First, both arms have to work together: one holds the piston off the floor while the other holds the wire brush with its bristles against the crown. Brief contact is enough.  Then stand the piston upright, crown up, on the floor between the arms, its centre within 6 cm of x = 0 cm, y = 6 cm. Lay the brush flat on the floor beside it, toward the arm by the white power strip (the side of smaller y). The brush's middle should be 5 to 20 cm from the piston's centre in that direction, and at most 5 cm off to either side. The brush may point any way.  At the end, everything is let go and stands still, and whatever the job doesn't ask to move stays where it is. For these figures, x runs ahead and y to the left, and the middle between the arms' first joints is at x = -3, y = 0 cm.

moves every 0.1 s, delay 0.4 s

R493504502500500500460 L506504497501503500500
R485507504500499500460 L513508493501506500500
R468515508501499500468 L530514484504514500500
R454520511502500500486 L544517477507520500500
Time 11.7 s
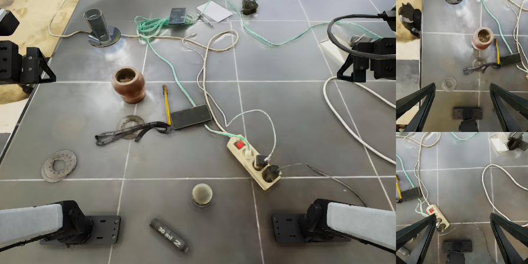C562 R590580328499587550600501500098 L413582323499590544600499503098

R442526511502501500494 L557523469509527499500
R437528512503504500500 L564528466509530498500
R436530513503505501500 L567533463508532497500
R436532515503506501500 L567534462508532497500
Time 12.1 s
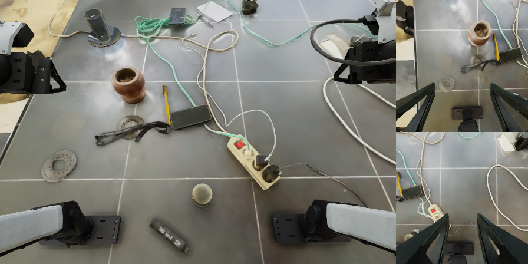C562 R576587332495587549600501508045 L423590317506589545599499489098

R436536516501507500500 L565535461507531496500
R435537516501506499500 L562536461506529495500
R435536517502506500500 L559537462505528495500
R435535517503505500500 L557538462505527495500
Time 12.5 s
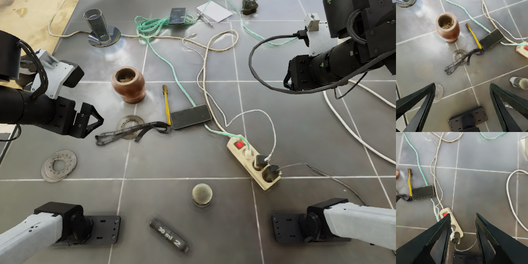C562 R554596336492585551599501513045 L443601307523585547590501456098

R434534517503504500500 L556539461505527495500
R431530518504503501500 L554539460504526495500
R427524521506503502500 L550538461503525496500
R425520522507502503500 L548537463503525496500
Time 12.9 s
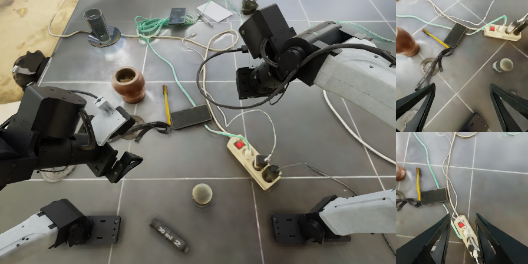C562 R527613341493586550599500515045 L469616291549578538561500421098

R424521522507502503500 L537532471502521498500
R425521522506501503500 L527526476501517499500
R434517520506501503500 L516513485501511499500
R443513517506501503500 L509505490501508499500
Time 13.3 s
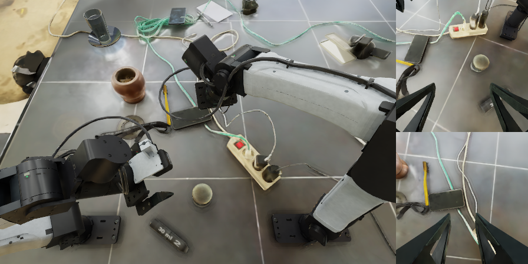C562 R503627346493586550599498517045 L488628278565572523534500406098

R461504512505502503500 L504500494500505499500
R474498509505502503500 L503498496501504499500
R486493506504502502500 L503498496501503499500
R491490506504502502500 L503498496501503499500
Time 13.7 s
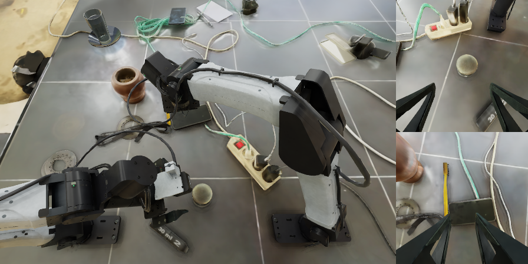C562 R483637350492585552598499518045 L492634275566573518525501403098

R493491504504501502500 L502498497
R493492503504501502500 L502499498
R494493503503501501500 L501499499
R494493503503501501500
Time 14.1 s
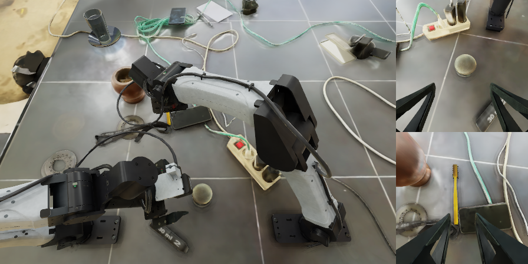C562 R480638351491585553598499518045 L493634274567573517523501403098

R494493503503501502500
R496496501
R498498501
R498499501
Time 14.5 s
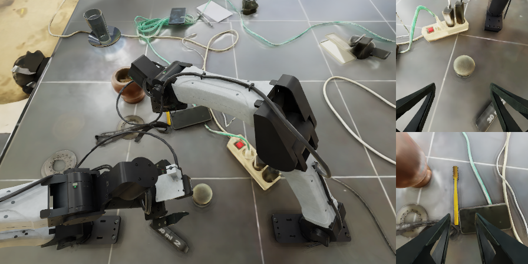C562 R479637352491584554599500517045 L493634274567572516522502402098

R498499501
hold
hold
hold
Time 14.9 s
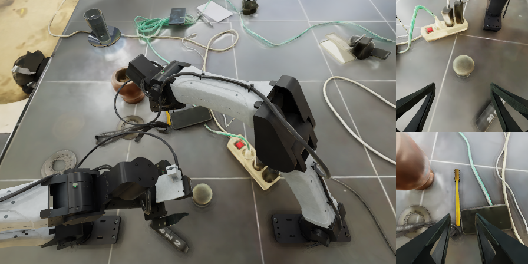C562 R478636352491583555599500517045 L493634273567572516521502402098

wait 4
R498505505 L506504500
R496510510 L512509501
R492526521500499499500 L524524502
R491539531499498499500 L532538503499499503500
R494547527498497498500 L530544504498498504500
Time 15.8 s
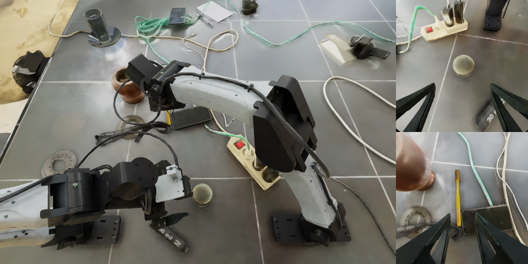C562 R477636353490582556599501517045 L495634274569571516521502402098

R502549522498498497500 L523543505498497505500
R506532513498498498500 L513528505499497504500
R505517507 L507517504499497503500
R505505504 L506504504
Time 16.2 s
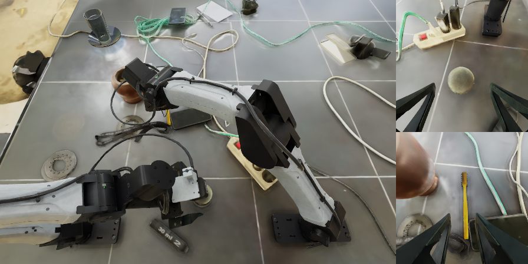C562 R472647359489582556598501518045 L505642274571569514518501402098

R507505503 L505500504
R508505502 L504499504
R508505502 L504499504
R508505502 L504499504
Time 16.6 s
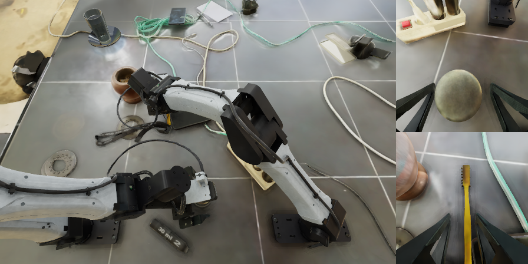C562 R471654361489582556598501518045 L508650275568572513519500402098

R508505502 L504499504
R508505502498500499460 L504498504501498500460
R507504501498500499460 L505496503501498499460
R505504499499500499479 L505496502501499499460
R503504498499500499491 L503497501500500499460
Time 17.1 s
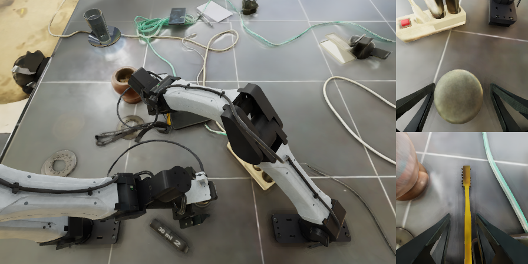C562 R471654362488582556598501519045 L507650275567573513519500402098

R504504498499500499491 L502498501500500500460
R504504498499500499491 L502498500500500500460
R504495498 L500490500500500499460
R504487498 L497483499
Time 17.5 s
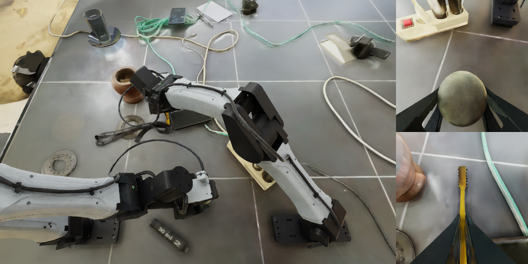C562 R472655363488582556598501519010 L508650276567572515521501402056

R509469489499493498491 L486468505
R513451481500485500491 L478453511501501496490
R524443461500468501491 L464454527502502494490
R529436450502455504491 L453463538503504493490
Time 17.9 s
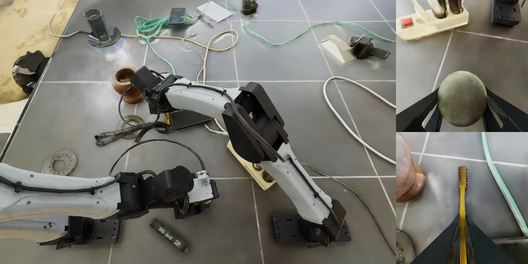C562 R473654362489583555598500520010 L506649275564575514521500402056

R533438439502444503491 L448479538502507495490
R532446433502437503491 L449490530502512496490
R530456428502433503491 L464495516502515496490
R529460425502432504491 L479492507503516494490
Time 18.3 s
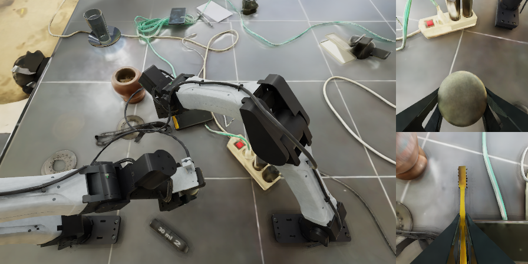C562 R484644349475585546588500547010 L491638287563575520530500405056

R528460425502432505491 L496488499504515492490
R527459426503432508491 L503489497503512493490
R519462439504441510491 L505491495502509494490
R513467450504450511491 L504493496501506496490
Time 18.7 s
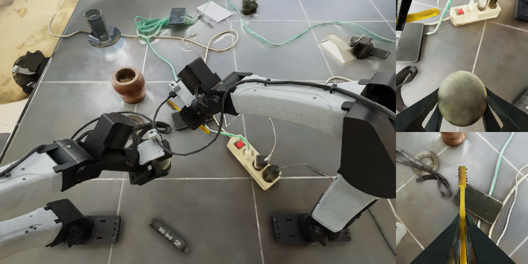C562 R499633327455587520545503589010 L476638296563576517527499404056

R504475468505465510491 L503494496500505496490
R499480481505477509491 L503494496500504496490
R496482491504487508491 L503494497500503497490
R496484494503493506491 L502496498
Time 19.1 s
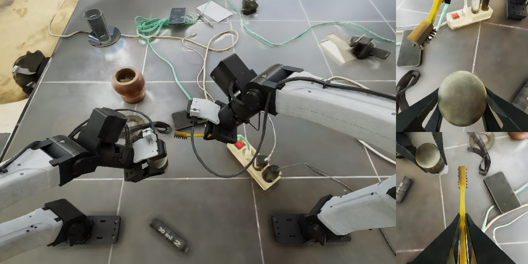C562 R508625309450586492497507600010 L476637296566574515522501402056

R496485497502497506491 L501497500
R496485497501498505491 L500498500
R497486497501499505491
R497486497501499505491
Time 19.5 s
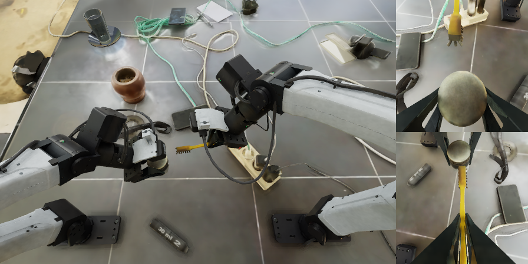C562 R509624305449585485479505598010 L477636295568572512518500402056

R497488498501499504491
R498492499
R498496500
R499497501
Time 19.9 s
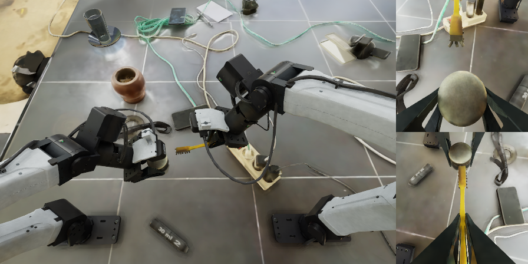C562 R509622304447583485478503597010 L477636295569572512518500402056

R499497502
R499497502
R499497502
R499497502
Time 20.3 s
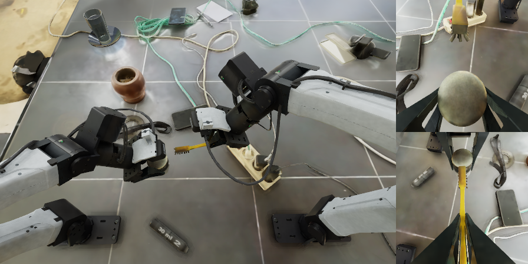C562 R509621303446582484477503597010 L477635295569572512518500402056

R499498501
hold
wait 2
R493500499
R485501497
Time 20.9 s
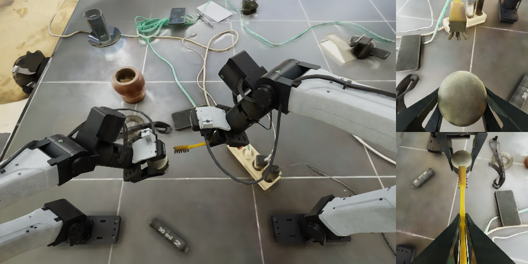C562 R508620304445582485477503597010 L477635295569572512518500402056

R473503495
R464508491
R467521491497502497491
R474533493496503495491
R486532495496504494491
R495529494496503494491
R501525494496503494491
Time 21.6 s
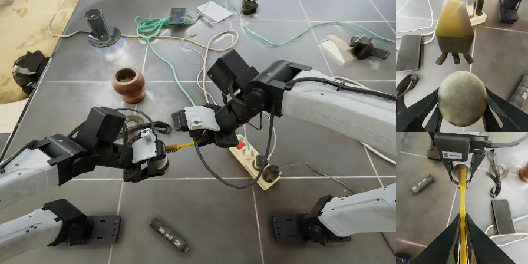C562 R498619302442580486474498597010 L477635295569572512518500402056

R503524493496502494491
R504524492496501493491
R503524492496501494491
R503523492496500494491
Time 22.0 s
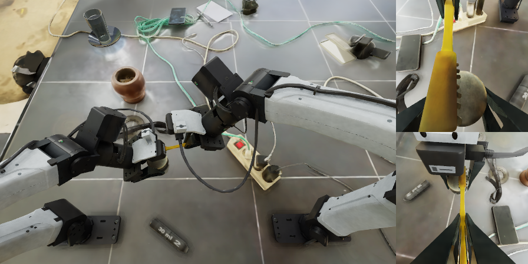C562 R494621303441580488477498597010 L477635295569572513518500402056

R503519494497501495491
R502511497498501497491
R501505499
R501503500
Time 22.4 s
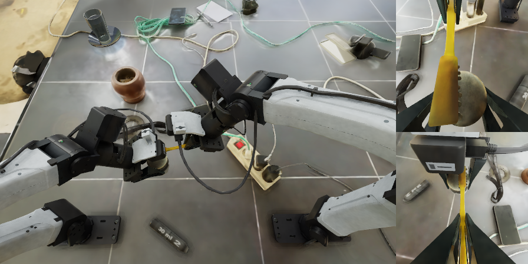C562 R494624302443581486477500597010 L477635295569572513518500402056

R501503500
R501503500
R501503500
R501503500
